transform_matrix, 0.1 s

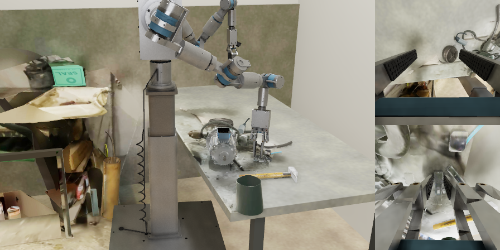R 443 -135 21, -6 -12 -99, 88 -47 0, 24. L 411 401 324, 3 -2 -100, 2 -100 2, 93. Base. Camera -79 -1976 857, 9 93 -34, 100 -10 0
right matrix: 0.465 0.883 -0.063 0.443 0.875 -0.469 -0.124 -0.135 -0.139 0.002 -0.990 0.021; gripper: 0.024
left matrix: 0.999 0.023 0.028 0.411 0.024 -0.999 -0.022 0.401 0.027 0.023 -0.999 0.324; gripper: 0.093
base: 0.000 0.000 0.000

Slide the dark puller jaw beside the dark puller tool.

right matrix: 0.462 0.884 -0.063 0.443 0.876 -0.467 -0.125 -0.135 -0.140 0.003 -0.990 0.019; gripper: 0.000
left matrix: 0.999 0.024 0.027 0.411 0.024 -0.999 -0.022 0.401 0.027 0.023 -0.999 0.324
base: 0.000 0.000 -0.001
